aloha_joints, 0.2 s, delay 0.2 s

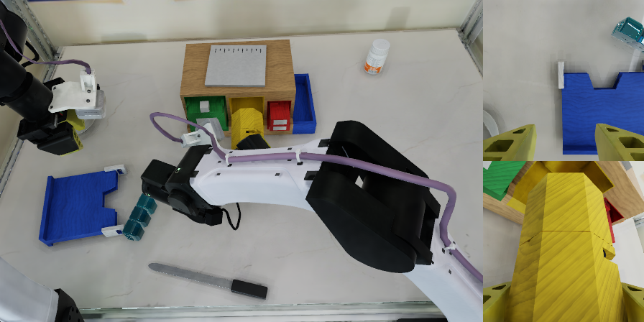R joints 64 136 102 -57 66 41, 334 26 74, 82 -41 -40, 0 -70 71, 64. L joints 11 100 88 -77 13 92, 322 327 154, 5 -22 -97, -98 -17 -2, 40. Camera -41 14 619, 54 4 -84, -1 -100 -5
[0.195, 1.740, 1.534, -1.352, 0.235, 1.610, 0.43, 1.122, 2.380, 1.779, -1.001, 1.159, 0.718, 0.69]

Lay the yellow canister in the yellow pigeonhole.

[0.195, 1.740, 1.534, -1.352, 0.235, 1.610, 0.43, 1.106, 2.391, 1.799, -0.971, 1.167, 0.679, 0.25]
